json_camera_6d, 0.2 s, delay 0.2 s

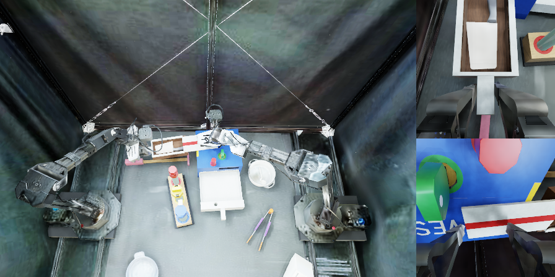R 9 5 1215, -22 2 98, -97 7 -22, 61. L -263 53 1208, 50 31 81, 17 88 -45, 22. Camera 1228, 2 -44 -90
{"right": {"position": [0.009, 0.005, 1.215], "rotation": [0.074, 0.997, -0.004, -0.973, 0.072, -0.221], "gripper": 0.061}, "left": {"position": [-0.263, 0.053, 1.208], "rotation": [0.848, -0.362, -0.386, 0.172, 0.878, -0.447], "gripper": 0.022}}

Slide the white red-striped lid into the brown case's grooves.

{"right": {"position": [0.000, 0.006, 1.214], "rotation": [0.069, 0.998, -0.010, -0.973, 0.065, -0.221], "gripper": 0.061}, "left": {"position": [-0.264, 0.053, 1.207], "rotation": [0.848, -0.361, -0.387, 0.171, 0.879, -0.445], "gripper": 0.000}}
